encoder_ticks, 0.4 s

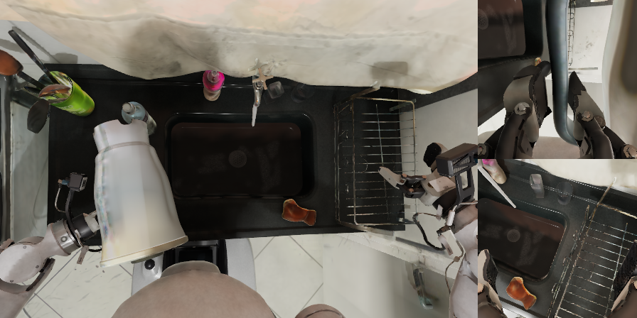R joints 24 26 12 -117 14 -18 62, 361 -447 533, 76 31 -57, 37 -93 -1, 121. L joints 138 -33 -110 -137 -36 -7 -29, 269 142 370, 48 -85 -21, 0 -24 97, 16. Camera 306 -8 1079, 8 -14 -99, -1 -99 14
2316,2345,2186,717,2209,1844,2755,121,3620,1673,795,486,1642,1971,1713,16

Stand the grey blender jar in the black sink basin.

2316,2345,2186,717,2209,1844,2755,121,3483,1736,973,484,1546,2036,1735,0
